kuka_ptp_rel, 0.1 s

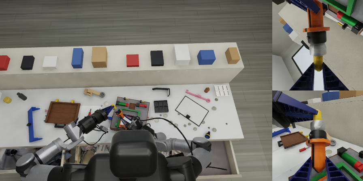R joints -33 -44 77 -99 98 29 55, 369 44 144, 62 78 -5, 77 -62 -11, 26. L joints -15 66 -41 -115 -159 4 15, 413 102 211, 61 -74 -29, 39 60 -70, 17. Camera -1 -26 1341, 42 -2 -91, -4 -100 1

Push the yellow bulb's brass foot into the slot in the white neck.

R: GRIP(0.0)
L: PTP_REL {A1 0.19, A2 -0.22, A3 0.06, A4 -0.02, A5 -0.11, A6 -0.06, A7 0.15}
L: GRIP(0.0)
